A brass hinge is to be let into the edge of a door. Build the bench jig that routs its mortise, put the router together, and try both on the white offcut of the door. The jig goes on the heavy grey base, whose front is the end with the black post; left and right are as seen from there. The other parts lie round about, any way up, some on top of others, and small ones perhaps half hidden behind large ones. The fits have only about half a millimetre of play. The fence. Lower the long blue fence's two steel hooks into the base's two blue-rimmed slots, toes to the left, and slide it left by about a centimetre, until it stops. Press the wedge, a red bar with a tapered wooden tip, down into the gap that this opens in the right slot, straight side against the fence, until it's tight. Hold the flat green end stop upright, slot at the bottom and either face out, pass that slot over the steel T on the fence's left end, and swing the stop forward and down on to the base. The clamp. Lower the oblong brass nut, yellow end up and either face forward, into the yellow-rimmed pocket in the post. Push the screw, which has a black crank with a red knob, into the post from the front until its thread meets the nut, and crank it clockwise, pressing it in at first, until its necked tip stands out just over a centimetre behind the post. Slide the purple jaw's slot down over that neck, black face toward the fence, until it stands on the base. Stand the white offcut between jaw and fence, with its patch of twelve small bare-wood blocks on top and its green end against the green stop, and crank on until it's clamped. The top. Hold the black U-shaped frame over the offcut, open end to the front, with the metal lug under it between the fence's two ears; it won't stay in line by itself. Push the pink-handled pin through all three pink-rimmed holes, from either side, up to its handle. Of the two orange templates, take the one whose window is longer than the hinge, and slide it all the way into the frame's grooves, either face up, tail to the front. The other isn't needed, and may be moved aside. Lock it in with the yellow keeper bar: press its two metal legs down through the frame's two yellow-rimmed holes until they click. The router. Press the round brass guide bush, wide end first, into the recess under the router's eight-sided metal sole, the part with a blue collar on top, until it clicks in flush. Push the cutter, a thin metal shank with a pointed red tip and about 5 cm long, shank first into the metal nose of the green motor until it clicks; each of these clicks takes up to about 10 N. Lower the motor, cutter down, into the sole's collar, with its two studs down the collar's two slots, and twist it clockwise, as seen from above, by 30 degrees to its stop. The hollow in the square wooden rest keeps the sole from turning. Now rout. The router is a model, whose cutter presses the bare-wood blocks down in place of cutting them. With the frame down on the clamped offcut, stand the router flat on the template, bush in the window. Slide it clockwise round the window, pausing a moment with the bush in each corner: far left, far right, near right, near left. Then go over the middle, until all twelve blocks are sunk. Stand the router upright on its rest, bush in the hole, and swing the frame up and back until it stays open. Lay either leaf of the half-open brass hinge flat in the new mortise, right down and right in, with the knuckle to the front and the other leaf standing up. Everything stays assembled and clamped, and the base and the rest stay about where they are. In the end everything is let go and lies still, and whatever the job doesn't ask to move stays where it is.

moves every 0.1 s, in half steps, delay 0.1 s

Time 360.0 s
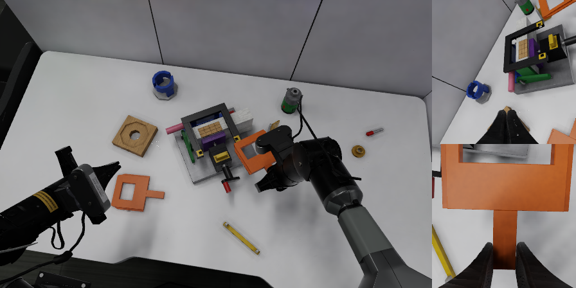C568 R531685304489598514588503547018 L449652302551554567535559427000

R452498480510510498490
R459498483510510500490
R461498482512508500490
R461498482512508502490
